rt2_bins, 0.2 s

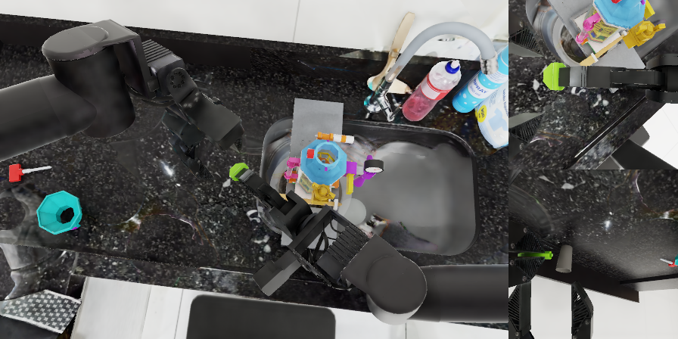R 371 93 171, 58 71 -39, 21 33 92, 4. L 390 137 196, -19 -31 -93, -81 59 -3, 68. Camera 160 48 884, 31 4 -95, 12 -99 0

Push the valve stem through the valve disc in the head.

0 129 125 130 126 135 123 255 128 144 126 133 126 134 83
